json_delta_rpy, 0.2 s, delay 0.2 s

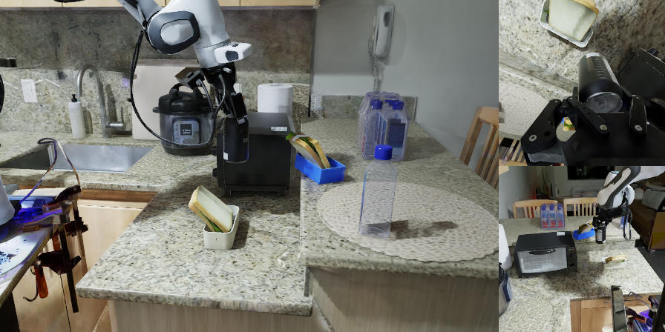R 608 103 267, 26 5 -96, -26 97 -2, 67. Camera 516 -901 512, 12 94 -33, 99 -12 0

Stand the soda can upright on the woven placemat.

{"arm": {"position": {"x": 15.2, "y": -14.3, "z": -1.0}, "rotation": {"roll": -0.1, "pitch": 0.0, "yaw": -1.0}, "grip": 0.31}}
